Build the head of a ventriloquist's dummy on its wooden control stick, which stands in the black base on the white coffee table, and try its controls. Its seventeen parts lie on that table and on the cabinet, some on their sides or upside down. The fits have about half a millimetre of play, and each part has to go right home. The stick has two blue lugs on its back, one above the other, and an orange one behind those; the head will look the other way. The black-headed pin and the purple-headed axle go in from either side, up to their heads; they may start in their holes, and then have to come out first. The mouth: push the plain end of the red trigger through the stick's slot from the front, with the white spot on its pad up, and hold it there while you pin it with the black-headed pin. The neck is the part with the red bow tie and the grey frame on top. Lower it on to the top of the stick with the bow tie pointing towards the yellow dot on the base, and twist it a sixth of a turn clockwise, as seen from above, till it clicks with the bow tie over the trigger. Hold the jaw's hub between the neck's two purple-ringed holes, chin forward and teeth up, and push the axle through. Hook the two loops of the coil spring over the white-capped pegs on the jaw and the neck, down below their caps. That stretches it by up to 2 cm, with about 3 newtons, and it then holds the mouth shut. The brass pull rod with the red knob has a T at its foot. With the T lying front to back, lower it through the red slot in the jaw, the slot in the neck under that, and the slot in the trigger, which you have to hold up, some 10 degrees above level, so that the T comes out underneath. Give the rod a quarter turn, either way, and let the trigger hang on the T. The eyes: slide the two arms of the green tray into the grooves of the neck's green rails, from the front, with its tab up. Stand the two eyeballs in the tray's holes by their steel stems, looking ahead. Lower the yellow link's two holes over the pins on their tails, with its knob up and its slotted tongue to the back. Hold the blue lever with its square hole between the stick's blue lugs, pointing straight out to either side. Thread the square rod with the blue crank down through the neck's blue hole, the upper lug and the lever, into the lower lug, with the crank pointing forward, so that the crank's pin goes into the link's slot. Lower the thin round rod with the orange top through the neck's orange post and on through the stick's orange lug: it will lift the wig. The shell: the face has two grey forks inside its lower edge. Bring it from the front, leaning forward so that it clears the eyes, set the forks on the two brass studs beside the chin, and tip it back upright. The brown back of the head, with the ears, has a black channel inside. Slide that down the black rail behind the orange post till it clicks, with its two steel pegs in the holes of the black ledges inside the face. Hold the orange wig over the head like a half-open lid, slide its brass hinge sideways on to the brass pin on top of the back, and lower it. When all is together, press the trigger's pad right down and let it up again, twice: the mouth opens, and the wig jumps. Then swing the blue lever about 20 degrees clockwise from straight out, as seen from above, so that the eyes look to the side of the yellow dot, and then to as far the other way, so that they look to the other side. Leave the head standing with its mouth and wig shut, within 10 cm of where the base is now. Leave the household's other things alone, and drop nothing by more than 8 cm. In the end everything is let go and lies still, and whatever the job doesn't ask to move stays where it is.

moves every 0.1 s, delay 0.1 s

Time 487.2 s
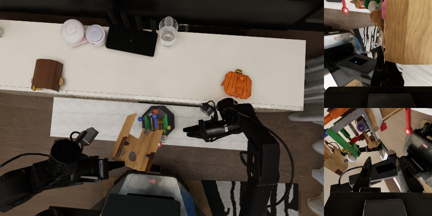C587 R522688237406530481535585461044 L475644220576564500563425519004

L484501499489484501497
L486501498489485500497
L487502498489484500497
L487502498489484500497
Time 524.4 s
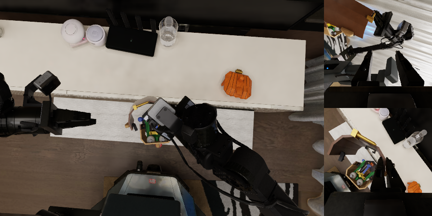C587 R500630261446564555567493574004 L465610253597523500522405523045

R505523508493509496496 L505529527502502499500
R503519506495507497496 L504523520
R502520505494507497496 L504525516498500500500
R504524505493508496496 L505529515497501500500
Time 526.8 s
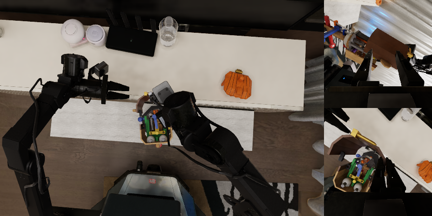C587 R505649266470580552585498552004 L474667273596524490526413541045

L501509500498500500500
L501509500
L500508500
L500506500
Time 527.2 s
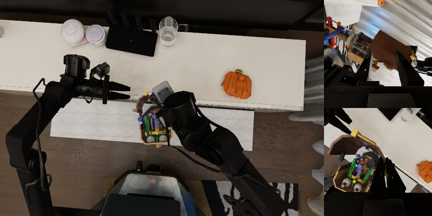C587 R505649266470580552585498552004 L474670273596525489527413542045

L500503501
hold
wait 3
R500498492501499501496
R500497486
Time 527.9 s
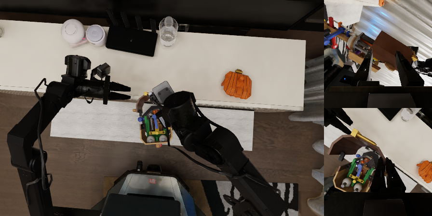C587 R504649266469579553585498552004 L475671273596525489527414543045

R502495483
R502492490502499502496
R502493493
R502495492
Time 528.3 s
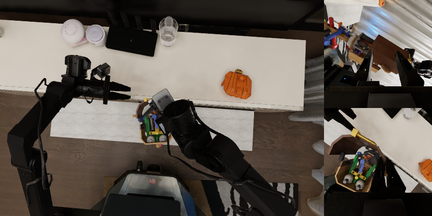C587 R505649262469578553585498553004 L474671273596525489527414543045

R501497490
R501497491
R502497491
R502497491
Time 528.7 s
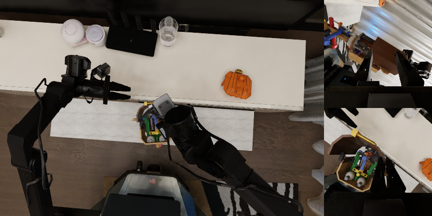C587 R505650259468579553584498554004 L474671273596525489527414543045

R501496494
R501496497
R500497499
R500497500
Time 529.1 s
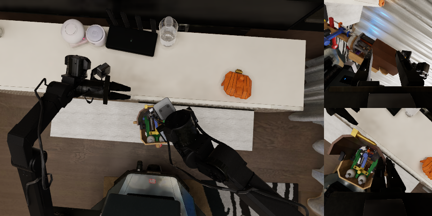C587 R505649257468579553584498554004 L474671273596525489527414543045

R500497500
R500498499
hold
hold
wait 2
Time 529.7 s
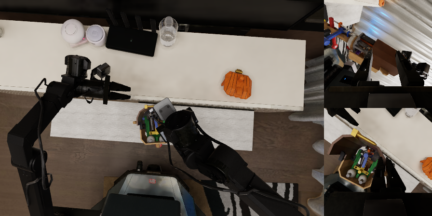C587 R505649257468578553584498554004 L474671273596525489527414543045

hold
R500503501499501499496
R501506502
R500507502
R500507502
R501507502
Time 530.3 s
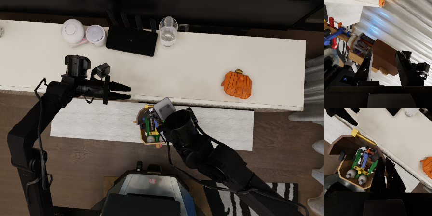C587 R505650257469579553585498553004 L474671273596525489527414543045

R501507502
R500507501
R501508501
R501508501
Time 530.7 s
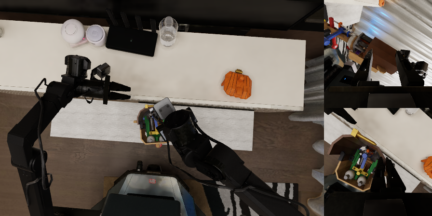C587 R505653257469579553585498553004 L474671273596525489527414543045

R501507502
R501507501
R501508501
R501507501
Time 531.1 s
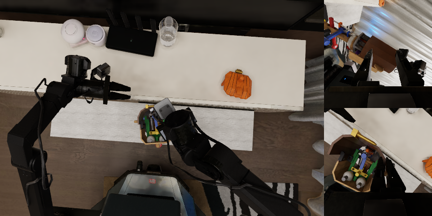C587 R505655257469579553585498553004 L474671273596525489527414543045

R501507501
R501508502
R501508502
R501505501
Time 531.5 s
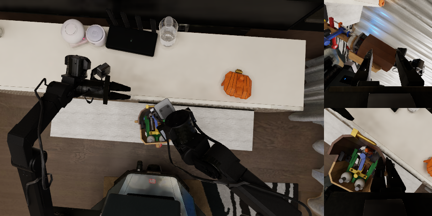C587 R505658257469579553585498553004 L474671273596525489527414543045

R501502501
hold
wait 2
R501503502
R501506502
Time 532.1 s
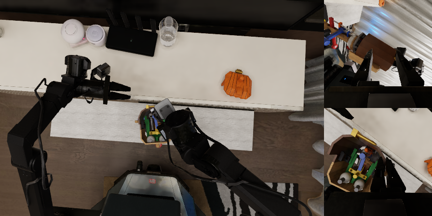C587 R505658257469579553585498553004 L474671273596525489527414543045

R501506501
R501506501500500501496
R501506501
R501507501
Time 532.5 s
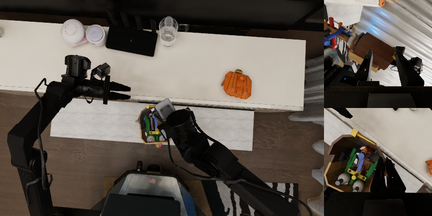C587 R505661257468579553585499553004 L474671273596525489527414543045

R500508501
R499506501
R499506501
R500508501
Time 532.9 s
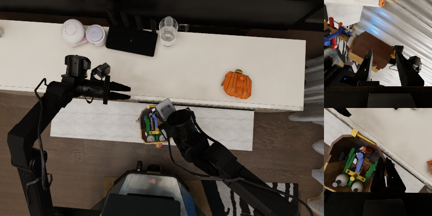C587 R505662258468578553585499553004 L474671273596525489527414543045

R500509501
R500510501
R500512500
R499512500
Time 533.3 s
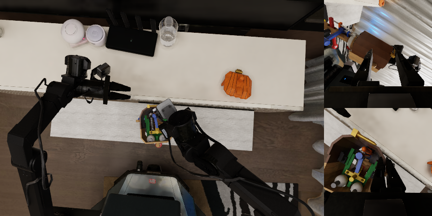C587 R506663258467577554585499553004 L474671273596525489527414543045

R499512500
R499511500
R500510500
R500510499
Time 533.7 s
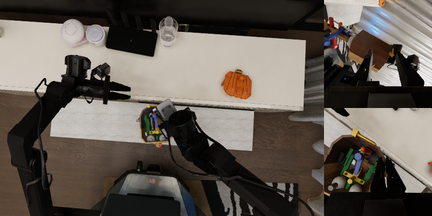C587 R505664258467577555585499552004 L474671273596525489527414543045

R500510499
R500509499
R500509499
R500510499
R500509499
R500509499
R500504500499500499496
R501500501500500500496
R501500501500500500514
R501500501500500500508
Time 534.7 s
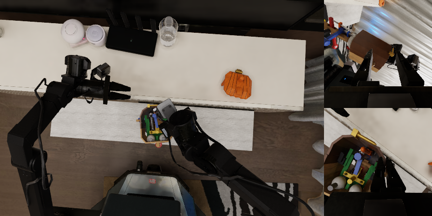C587 R506664258467577555585500553006 L474671273596525489527414543045

R501500501500500500505
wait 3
R501493495
R503488491
R507480485
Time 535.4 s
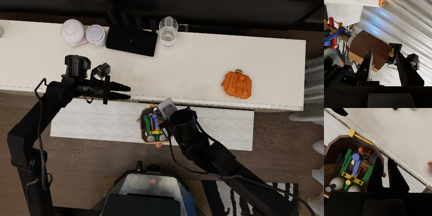C587 R506664258467577554585499553012 L474671273596525489527414543045

R511472482
R516476475501501501500
R519484469
R519492468500502501500
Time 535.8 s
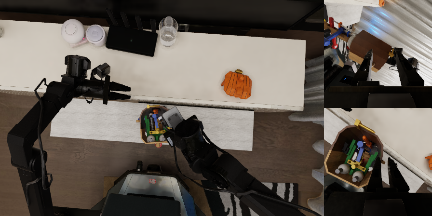C587 R511659249468578554585499552012 L474671273596525489527414543045

R523502477500507500500
R528511486501512499500
R525514490501511498500
R521520501501512497500
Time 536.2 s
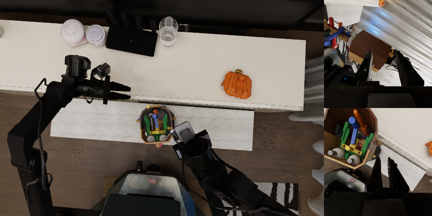C587 R519662242475578557591498542012 L474671273596525489527414543045

R519524511501515498500
R515522512500512498500
R515526512500512497500
R518528515501514497500
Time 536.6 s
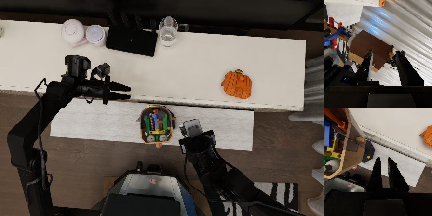C587 R525669246487577562597496525012 L474671273596525489527414543045

R517526513500512497500
R518527512500512497505
R520527515502514498505
R519526513502512498500
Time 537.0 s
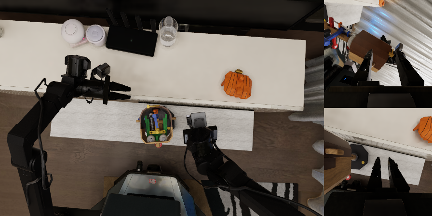C587 R532678252499576565600494507016 L474671273596525489527414543045

R518528514503511499500
R518529518504512500500
R519530519504512500500
R517530521505509501500
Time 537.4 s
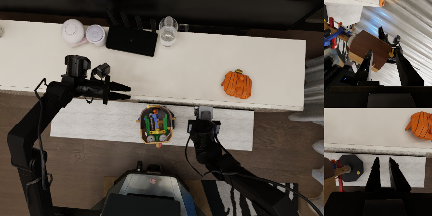C587 R539687259509572569600495492016 L474671273596525489527414543045

R515530523508508503500
R515530525509507503500
R518531523509506502500
R521531521510506502500
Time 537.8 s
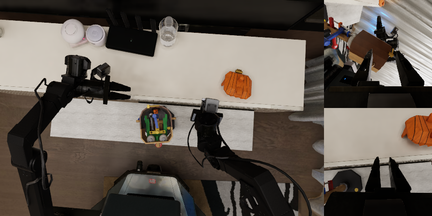C587 R544696269513562577598502482016 L474671273596525489527414543045

R521529518509506502500
R523527514508505501500
R523523510508505500500
R521520507507504500500
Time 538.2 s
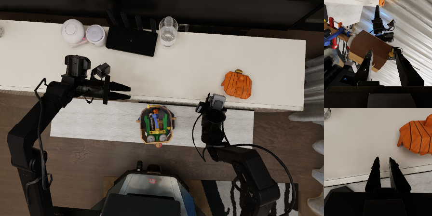C587 R553703276518550585597507475016 L474671273596525489527414543045

R516517505505503500500
R511512503503502500500
R509509502503501500500
R509506502503501500500
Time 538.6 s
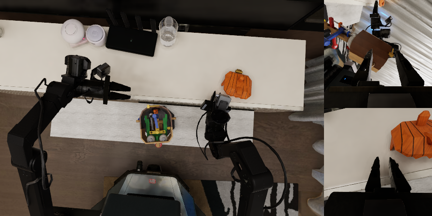C587 R557707278520545587596509473016 L474671273596525489527414543045

R509506501503501499500
R508506500503501500500
R507506500503501500500
R507506500
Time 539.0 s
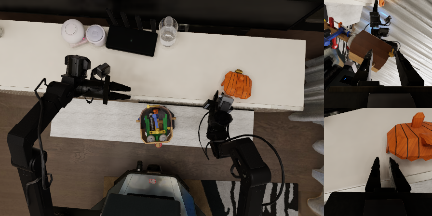C587 R561708279522540589595510472016 L474671273596525489527414543045

R507505501502501500500
R505503501
R502502500
hold
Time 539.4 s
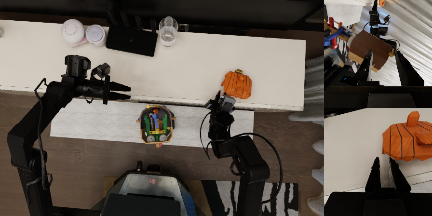C587 R563710279523539589595511471016 L474671273596525489527414543045

hold
hold
R501503507
R503506513
R504506514501501500500
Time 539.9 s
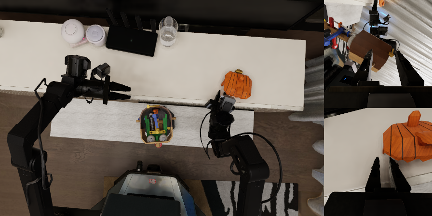C587 R563710281522539590595511472016 L474671273596525489527414543045

R504506512
R502505510
R502505509
R501503506
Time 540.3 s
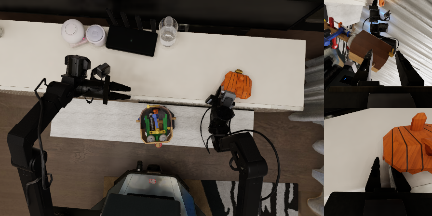C587 R564712285523538590595511471016 L474671273596525489527414543045

R501503506
R502503507
R502503508
R502503508
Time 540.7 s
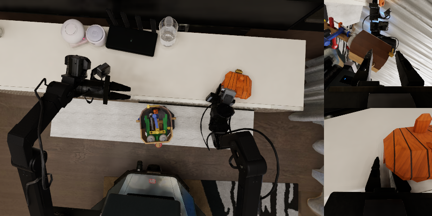C587 R564713287523538590595511471016 L474671273596525489527414543045

R501502505
R501501502500500500483
R500501500499500500483
R500500500499500500493
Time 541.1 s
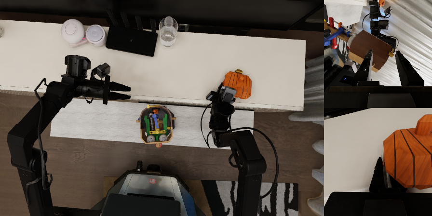C587 R565713288523538590595511471003 L474671273596525489527414543045

hold
hold
hold
hold
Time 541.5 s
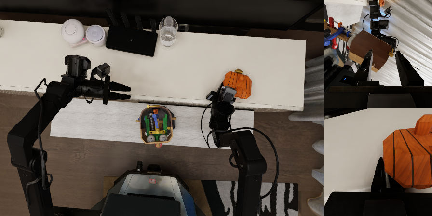C587 R565713288523538589595511471003 L474671273596525489527414543045

hold
hold
hold
R498486500 L504494498504501500500
R497472500 L509488497509502500500
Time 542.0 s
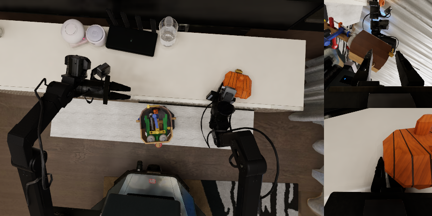C587 R565713288523539589595510471003 L474671273596525490527413542045

R487458497501497500497 L514479497515503500500
R477447496504495499497 L518471497519504499500
R471449493504494499497 L516472497518504498500
R470456491504494500497 L513478497515503499500
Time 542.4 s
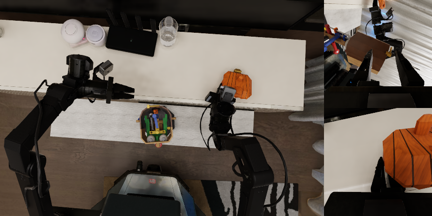C587 R558701286519541589597508476003 L480664272596526491528407522045

R472462489503494499497 L511482498513502499500
R481472493502496499497 L508487498509501499500
R481472491503496500497 L509487497509502499496
R479470487503495499497 L510486497511502499500
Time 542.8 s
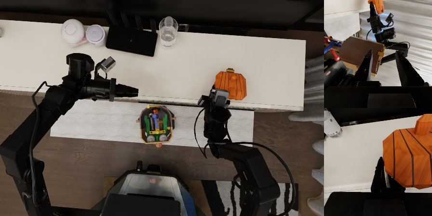C587 R551693282514540590598507482003 L483659272596527493527404510044

R475467484502494499497 L512485496512502499500
R481472490503495500497 L508487497509502499500
R483471488503495500497 L508486497509502499500
R482471483503494499497 L509487497511502499500
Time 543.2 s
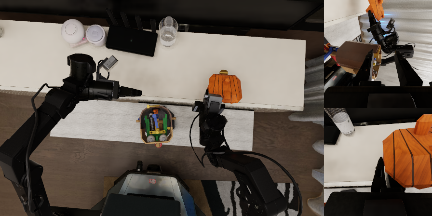C587 R543685277508540591599505489003 L486655271596527494527404496042

R479467480503493500497 L512485496512502499500
R484472486503496501497 L509488497509501499500
R487472484503496500497 L509487497509501498500
R485472480503494499497 L510487498511502498500
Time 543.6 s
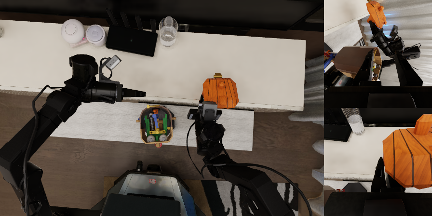C587 R536677270502539592600503497003 L489651270596527497526405482042

R482468475503492499497 L512486496512502499500
R488474483503495500497 L509489497509501499500
R490474481503495501497 L509488497509501498495
R490474476503494500497 L510487498512501499495
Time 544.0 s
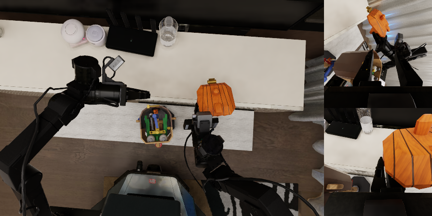C587 R531670263495538592600501505003 L493648269597526498524408470041

R487470471503492500497 L513487496513502499500
R492475480503495501497 L510490496508502499500
R494476479503495501497 L513488496511501498500
R494476475503493499497 L517486497517501498500
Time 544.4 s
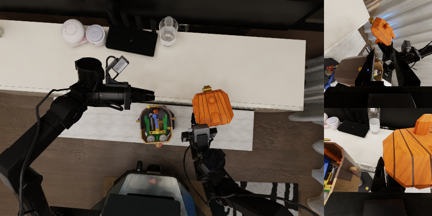C587 R526663255487537592599500514003 L496645269597525500523413457037

R495481481503495500497 L523484493520502497500
R500486492503499502497 L525489492519502498500
R502493499 L527492492519501498500
R501495500 L528493491519501498500
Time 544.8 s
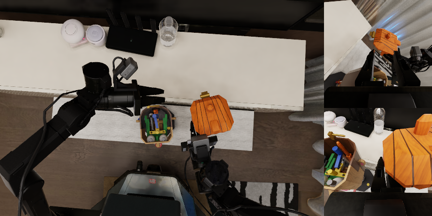C587 R525658249483536592598498519003 L506639267598521507520429432037

R501495501 L531496489519502498500
R501495501 L533501488518502498500
R501496501 L532505487515501499500
R501498500 L528507487512501500500
